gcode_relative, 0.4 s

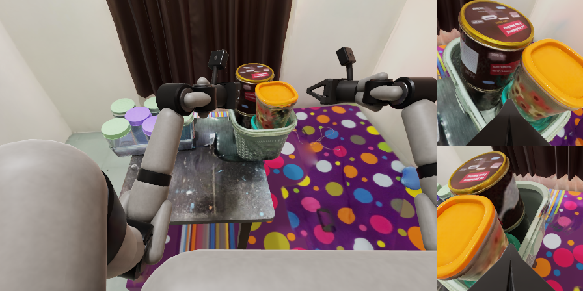R 638 -212 264, 69 60 -41, 52 -80 -30, 0. L 610 12 270, 71 -58 -40, -50 -81 29, 0. Base. Camera 63 58 619, 70 1 -72, 1 -100 -1

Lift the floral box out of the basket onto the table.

T1 G91 G1 X5.0 Y1.9 Z-17.5 A0.1 B0.2 C2.8 S0.0
T2 G91 G1 X7.2 Y-13.7 Z-16.1 A0.0 B0.0 C1.1 S0.0
